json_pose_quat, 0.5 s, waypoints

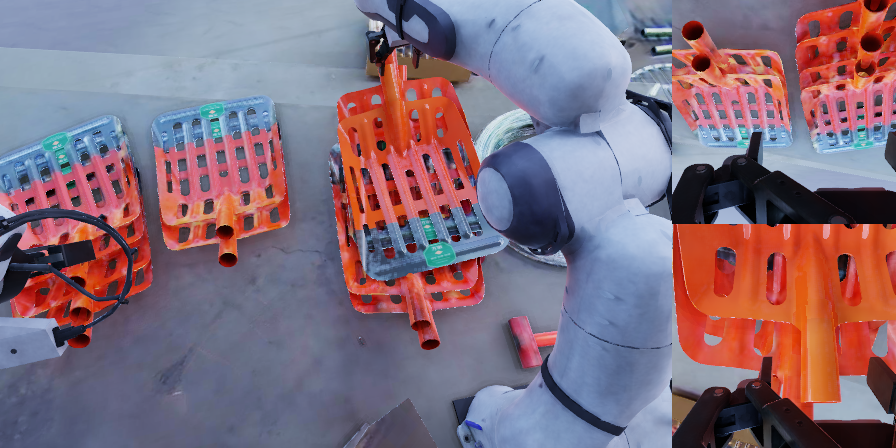R 714 -246 247, -5 -5 -100, -6 100 -4, 71. L 347 359 377, 47 -3 -88, -1 100 -4, 88. Camera 65 18 940, 41 -8 -91, -19 -98 0
{"right": {"position": [0.714, -0.246, 0.247], "rotation": [0.027, 0.028, -0.999, 0.023], "gripper": 0.071}, "left": {"position": [0.347, 0.359, 0.377], "rotation": [0.240, -0.008, 0.971, -0.018], "gripper": 0.088}}

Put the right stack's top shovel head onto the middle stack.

{"right": {"position": [0.724, -0.238, 0.210], "rotation": [0.052, 0.018, -0.998, 0.032], "gripper": 0.070}}
